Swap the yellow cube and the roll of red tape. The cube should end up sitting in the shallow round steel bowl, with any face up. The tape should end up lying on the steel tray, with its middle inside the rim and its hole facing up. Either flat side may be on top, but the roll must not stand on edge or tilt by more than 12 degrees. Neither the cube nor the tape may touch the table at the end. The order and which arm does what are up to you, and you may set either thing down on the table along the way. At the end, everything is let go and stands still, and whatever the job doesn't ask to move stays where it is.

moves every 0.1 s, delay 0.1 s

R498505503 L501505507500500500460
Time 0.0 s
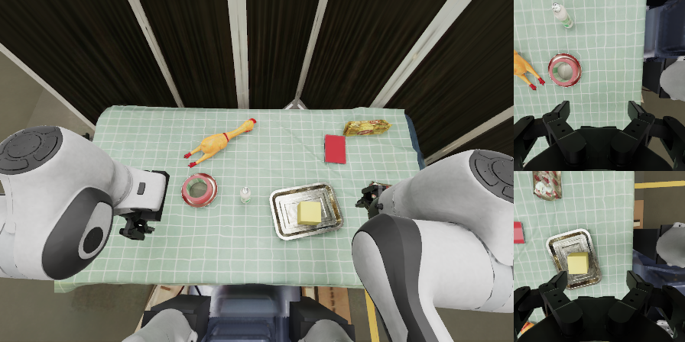C568 R567639273498600499493499400085e559556156 L442640280501600500496500400084e434556162

R495509507 L502509513500500500460
R491517512 L504517524500500500460
R487526516 L506526533499500500475
R483533518 L508533540498500500490
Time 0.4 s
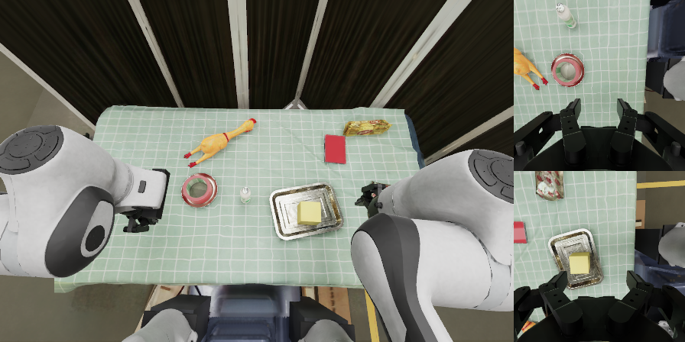C568 R566640275499600501494501400085e559555157 L442641284501600503496503400044e434554165

R481536519 L509536543497500500500
R480537519498500500500 L511536545496500500500
R479536519 L512536545497500500500
R480536518 L512535544
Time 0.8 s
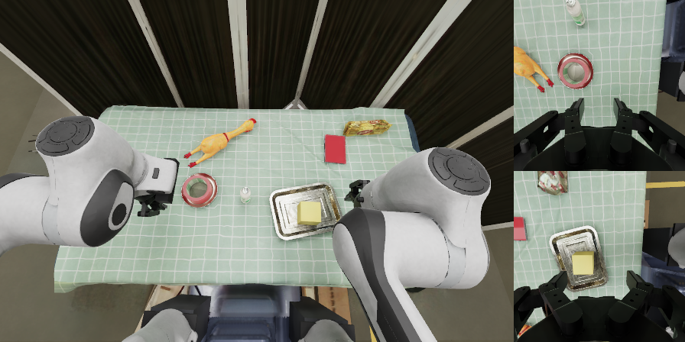C568 R563649281500600500496501400085e560552165 L443650294501600502496502400044e435550179

R480536517 L513535543
R481536516 L512536541
R481537516 L512537540
R481537515 L512538540
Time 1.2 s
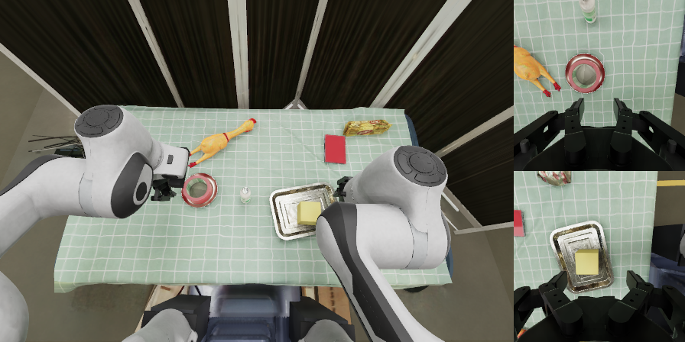C568 R559658285501600500496500400085e560549175 L444659305501600502495502400044e436547195

R482538514 L512539539
R483539513499501502500 L512541538498498500500
R483539512 L512542537
R484540511 L512544535
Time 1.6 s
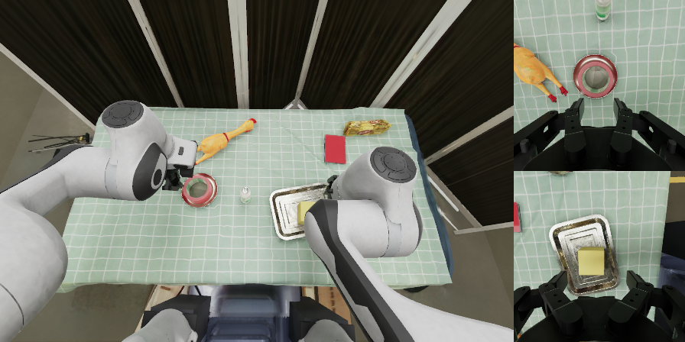C568 R556667289501600501497501400085e560548184 L446669314501600501495501400044e437548210

R485539509 L510544533
R487531506 L508535525
R489528504 L507532521
R490524503500502501500 L506529517
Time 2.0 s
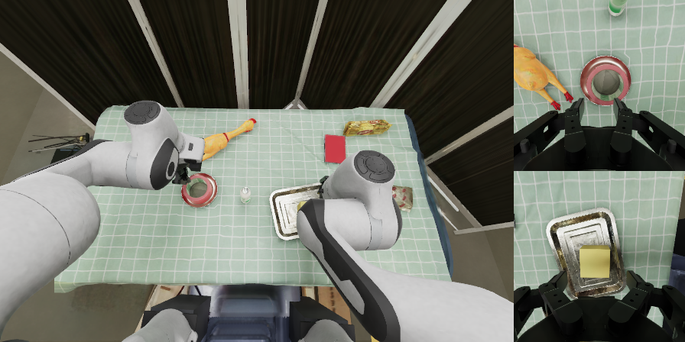C568 R554676292500600500497500400085e560547193 L448679321501600500495500400044e438551222

R490522503 L506526515
R491521502 L506524513
R492520501 L506523511
R493518500 L505520509
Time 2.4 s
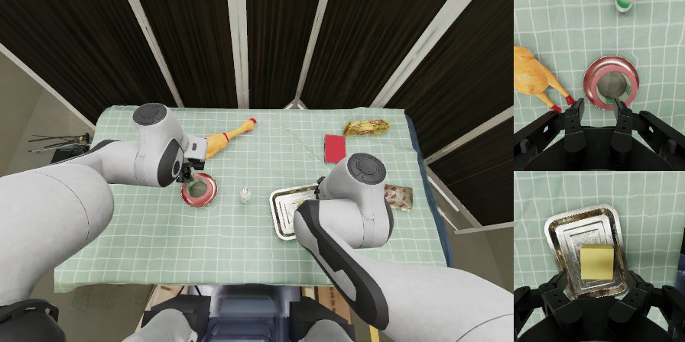C568 R553680293500600501497501400085e559547198 L448685323501600500495500400044e439553228

R493516499 L505519508
R493515499 L504518507
R494515499 L504517506
R494515499 L504517506
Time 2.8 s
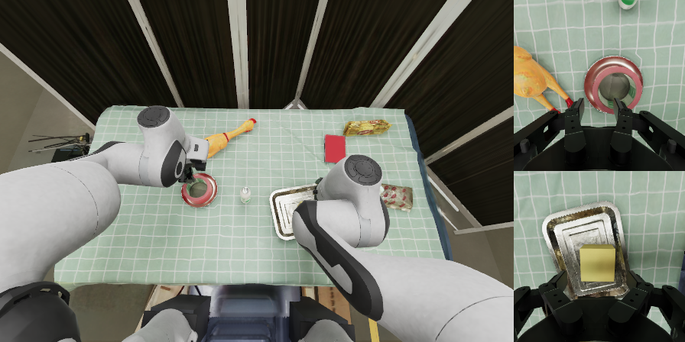C568 R553682293500600500497500400085e559548200 L448688324501600500495500400044e439554231

R494514498 L504515506
R494511498 L504512506
R494509498 L504510506
R495508498 L504508506
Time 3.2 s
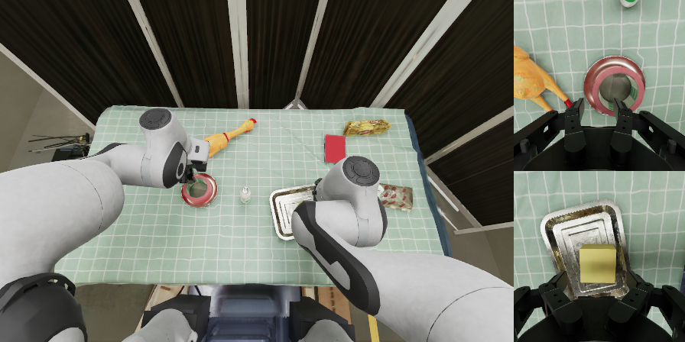C568 R553684293500600500497500400085e559548202 L448690324501600500495500400044e439555232

R495507498 L504508505
R495507498 L504507504
R495507498 L502506503
R496505499 L501504502
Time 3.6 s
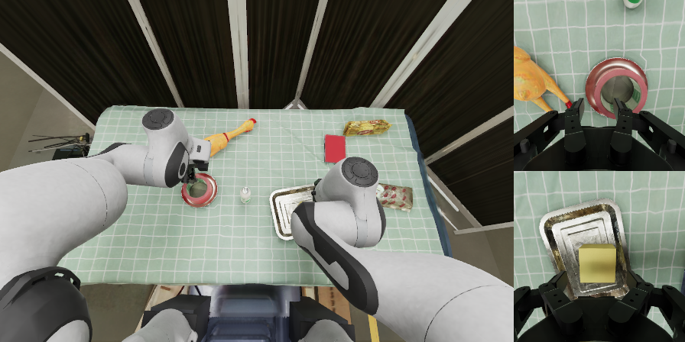C568 R552685293500600500496500400085e559548202 L449691325501600500496500400044e440556234

R498503500
L498499500
L498497499
L498497499
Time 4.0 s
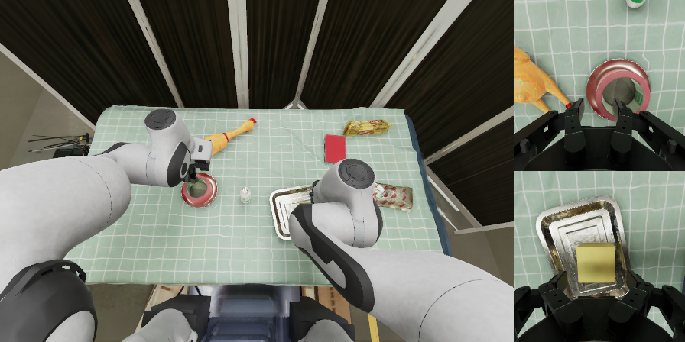C568 R551686293500600500496500400085e559548203 L450692326501600500496500400044e440556235

L498498499
L498498498
L499498498
L499498498
L499498498
L499498498
L499498498
R501505501 L499502500
R501511502500499499500 L499507501
R501520502 L499513501
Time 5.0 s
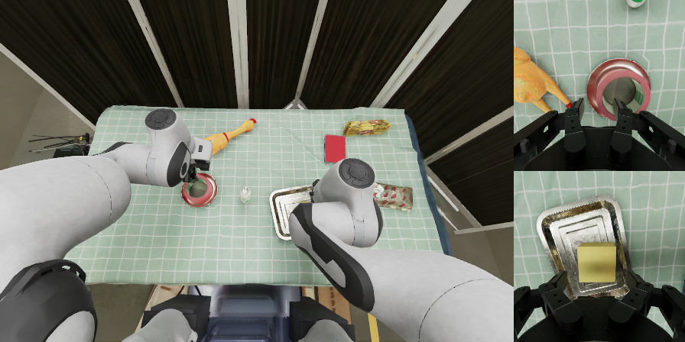C568 R551686293500600501495501400085e559548205 L450692326501600500496500400044e440556235

R502528502 L499519502500500501500
R502535501 L499526502
R502537500 L499530501
R503530499 L500526501
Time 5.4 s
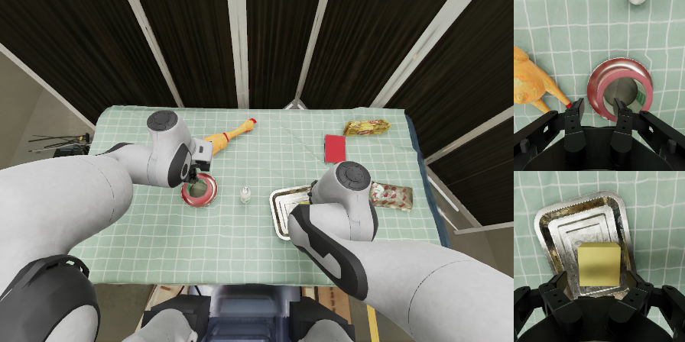C568 R551694294499600501495501400085e559550211 L449696326500600500496500400044e440558237

R503526499 L500524501
R504521499 L500520501
R504518500 L500518501
R504516500499498498500 L500516501
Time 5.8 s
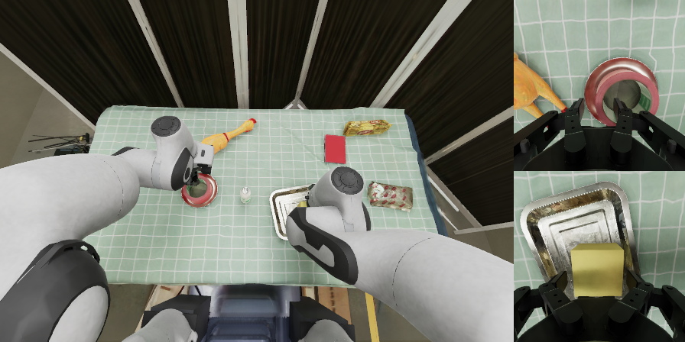C568 R550699293499600500495500400085e559551217 L449700326500600500496500400044e440559240

R505515500499498498500 L500516501
R505515500500498498500 L499515500
R505515500500498498500 L499515500
R505515500 L499515499
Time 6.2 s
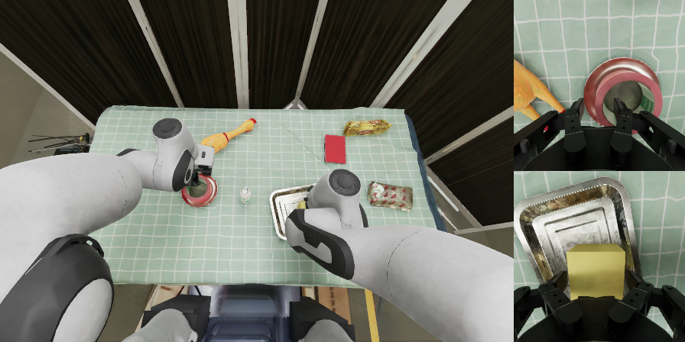C568 R550702293498600500495500400085e559552219 L449702326500600500496500400044e440560241

R505513499 L499514499
R506510500 L499512499
R506507500 L499511500
R506505501 L499509500
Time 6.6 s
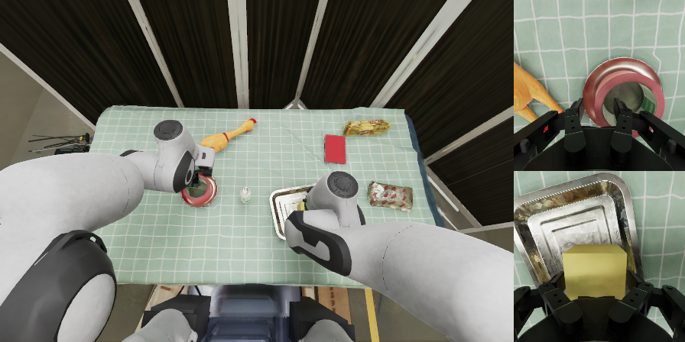C568 R550704293498600500495500400085e559553221 L449703326500600500496500400044e440561242

R506504501 L499509500
R506504501 L499508500
R505504501 L500506500
R503503501 L501503500
